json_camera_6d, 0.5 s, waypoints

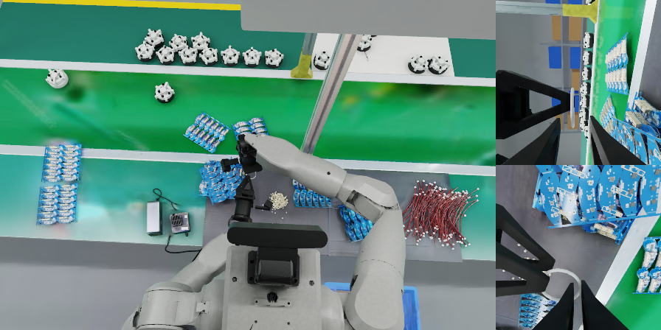R 10 16 1356, 2 42 91, -26 -87 42, 7. L 0 57 1352, 16 -90 41, 2 42 91, 28. Camera 1424, 0 -35 -94
{"right": {"position": [0.010, 0.016, 1.356], "rotation": [-0.966, 0.244, -0.089, -0.259, -0.872, 0.415], "gripper": 0.007}, "left": {"position": [0.000, 0.057, 1.352], "rotation": [0.988, 0.133, -0.083, 0.020, 0.420, 0.907], "gripper": 0.028}}

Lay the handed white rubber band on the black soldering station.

{"right": {"position": [0.010, 0.016, 1.356], "rotation": [-0.966, 0.243, -0.089, -0.258, -0.872, 0.416], "gripper": 0.002}, "left": {"position": [0.001, 0.056, 1.351], "rotation": [0.988, 0.133, -0.083, 0.019, 0.420, 0.908], "gripper": 0.000}}
